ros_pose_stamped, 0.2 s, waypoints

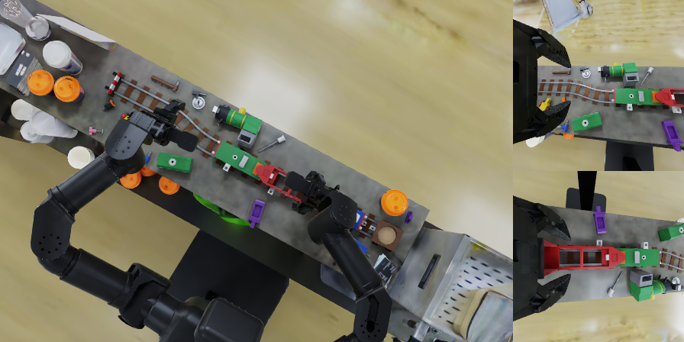R 496 -5 85, -3 27 -96, 100 7 -1, 83. L 471 448 189, 26 2 -96, -96 -8 -26, 82. Camera 389 102 1438, 6 4 -100, 52 -85 0
right_pose: {position: {x: 0.4963, y: -0.0048, z: 0.0851}, orientation: {x: -0.674, y: -0.726, z: -0.090, w: 0.101}}
right_gripper: {position: 0.0829}
left_pose: {position: {x: 0.4711, y: 0.4480, z: 0.1892}, orientation: {x: -0.730, y: 0.671, z: -0.091, w: 0.097}}
left_gripper: {position: 0.0822}

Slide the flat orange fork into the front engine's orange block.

right_pose: {position: {x: 0.4973, y: -0.0044, z: 0.1327}, orientation: {x: -0.675, y: -0.726, z: -0.091, w: 0.100}}
right_gripper: {position: 0.0840}
left_pose: {position: {x: 0.4439, y: 0.4932, z: 0.1876}, orientation: {x: -0.609, y: 0.772, z: -0.039, w: 0.180}}
left_gripper: {position: 0.0651}
